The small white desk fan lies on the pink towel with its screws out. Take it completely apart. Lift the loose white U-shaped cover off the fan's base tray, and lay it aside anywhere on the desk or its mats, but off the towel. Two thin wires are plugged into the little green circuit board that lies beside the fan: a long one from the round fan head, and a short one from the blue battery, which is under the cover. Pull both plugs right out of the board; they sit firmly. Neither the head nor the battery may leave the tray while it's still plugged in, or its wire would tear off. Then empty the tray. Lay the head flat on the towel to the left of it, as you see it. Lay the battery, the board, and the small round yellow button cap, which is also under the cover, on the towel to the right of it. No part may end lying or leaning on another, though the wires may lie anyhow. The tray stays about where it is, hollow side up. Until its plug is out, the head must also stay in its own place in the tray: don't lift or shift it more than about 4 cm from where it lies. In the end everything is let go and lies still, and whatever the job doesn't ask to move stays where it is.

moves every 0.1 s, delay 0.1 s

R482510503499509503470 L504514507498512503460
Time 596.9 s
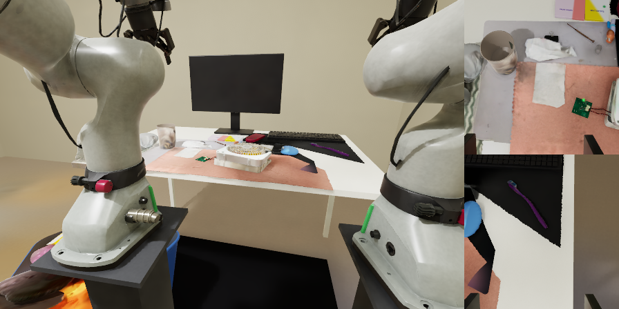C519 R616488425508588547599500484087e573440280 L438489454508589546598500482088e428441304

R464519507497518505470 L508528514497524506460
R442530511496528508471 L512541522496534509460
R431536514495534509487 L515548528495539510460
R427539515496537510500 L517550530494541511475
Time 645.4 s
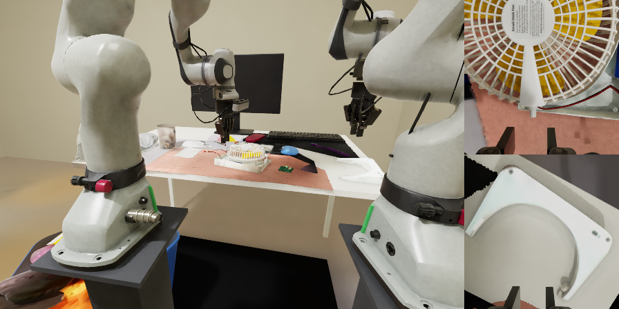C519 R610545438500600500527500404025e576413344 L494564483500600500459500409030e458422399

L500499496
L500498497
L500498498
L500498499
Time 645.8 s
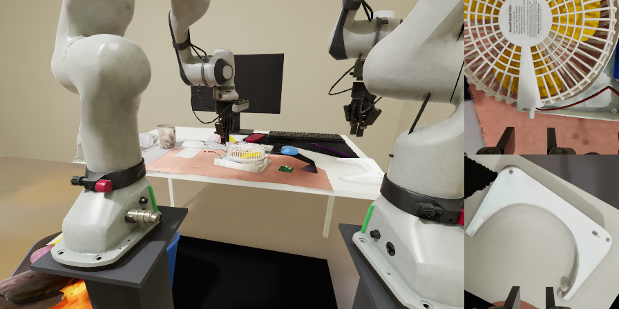C519 R610545438500600500527500404025e576413344 L494565482500600500459500409030e457422398

L499498499
hold
hold
hold
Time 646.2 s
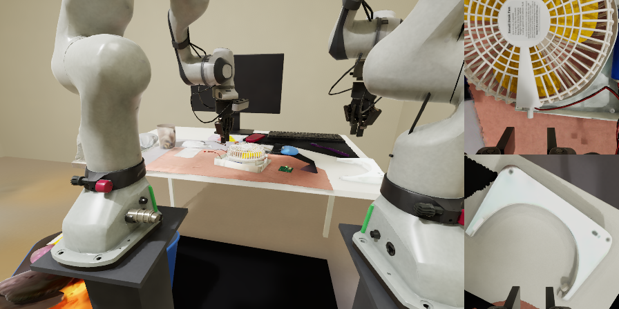C519 R610545438500600500527500404025e576413344 L494564482500600500459500409030e457421398

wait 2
R488502496500492500500 L500508502500499500500
R475504493500485500500 L501515504500498500500
R464506490500478500500 L502521505
R458505488500476500500 L502526507500498501500
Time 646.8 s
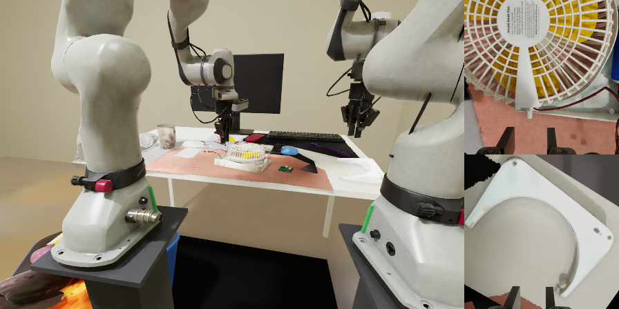C519 R606547437500600499534499406025e576413343 L494565481501600500459500409030e457422398

R456504487501475501500 L503528507
R457502486502475501500 L503527506
R458500486502475501500 L504525506
R458499485503475501500 L504523507
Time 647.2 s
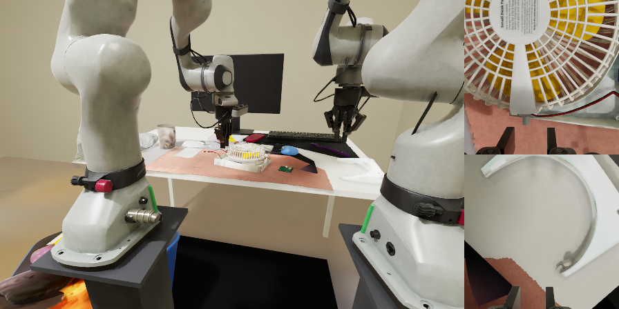C519 R593551435500600497557497418025e575413342 L493570481500600500460500408030e459423401

R457498485503476501500 L504517507
R457498485503476501500 L504513508
R458498485503476501500 L504509508500499500493
R458498486503475502500 L505507508500499500493
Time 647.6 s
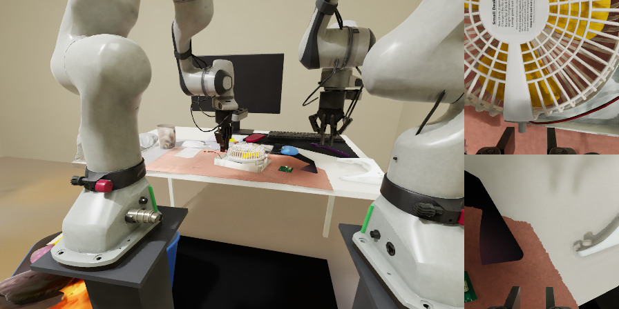C519 R580553431501600497577497436025e574413339 L493574481500600500460500408030e461425403

R459499486503475502500 L506507508499499500487
R459499486502476502500 L506507507499500500493
R459499486502476502500 L506507506499500500488
R458500486502476502500 L505506505499500501494
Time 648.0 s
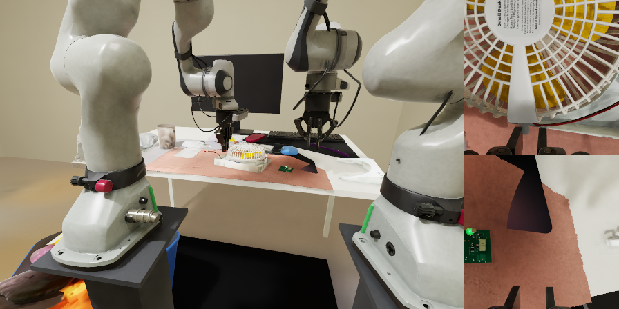C519 R568554428502600498591498458025e573413337 L494574482500600500461500408017e461425403

R457501486502476502500 L504506505499500501488
R457502486501476503500 L503505505500500501494
R456503486501475503500 L503505504499500501490
R455505487500475503500 L503505504499500501494
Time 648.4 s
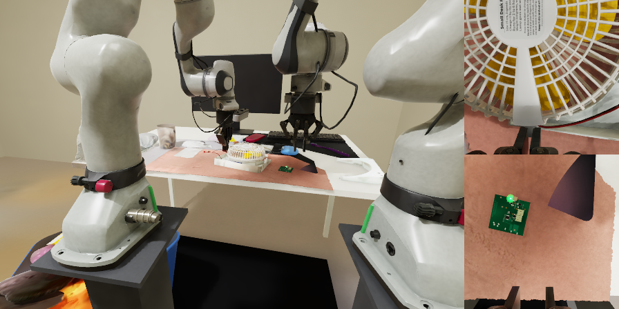C519 R556555424503600499598497483025e573413335 L494574482500600500461500408007e461426404

R454506487500475504500 L502505504499500501494
R453508487499476504500 L502505503499500501494
R466505492499483504500 L501504502
R477503496498490504500 L500503501
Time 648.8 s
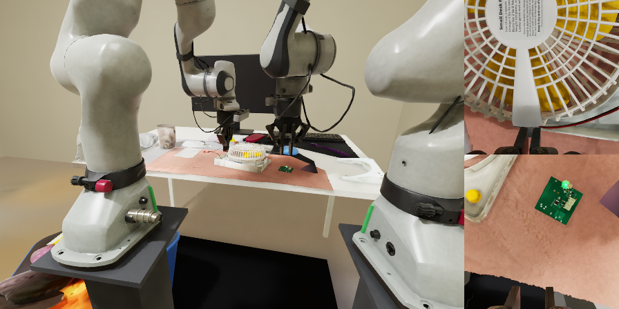C519 R544557420503600501600497507025e573413335 L495574483500600500461500408007e462426404

R487500500498496503500 L500493500
R491499502498498503500 L499484499
R492498502499499503500 L499476498
R493498502499499503500 L499471498
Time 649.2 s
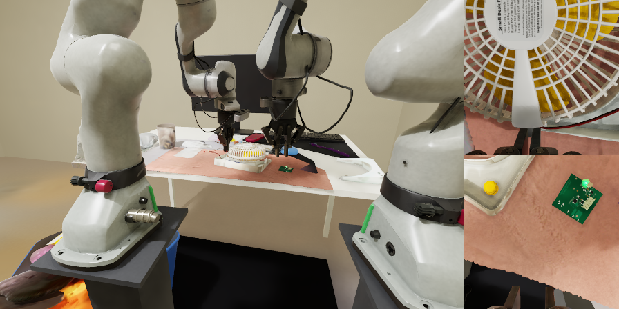C519 R541558419502600501599498513025e573413336 L495574483500600499461499408007e462426405

R494499502 L498468497
R495499501 L496471496
R497500500 L495472495
L494474494
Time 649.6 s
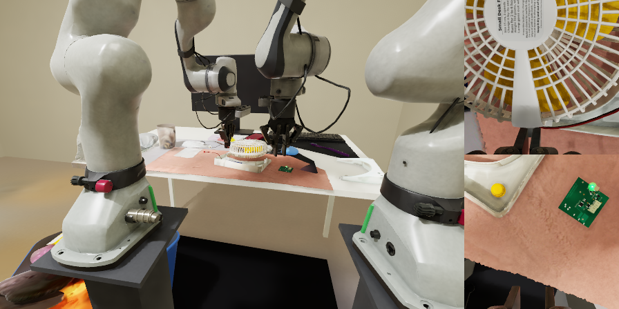C519 R540558420500600500599499514025e573413337 L497571484500600499461499408007e461426404

L493475494
L493475494
L492474495
L492474495
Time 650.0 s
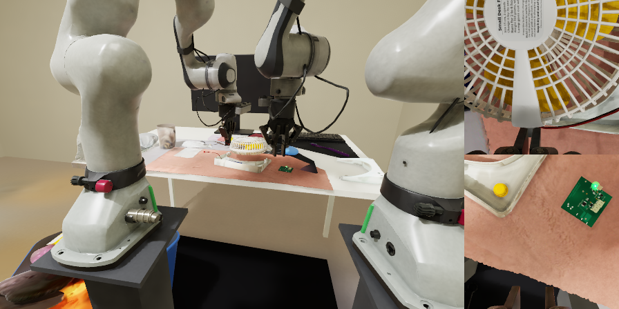C519 R539558420499600500599501513025e573413338 L497568484501600498461499408007e460424402

L491477495
L491480495
L491483495
L490485495
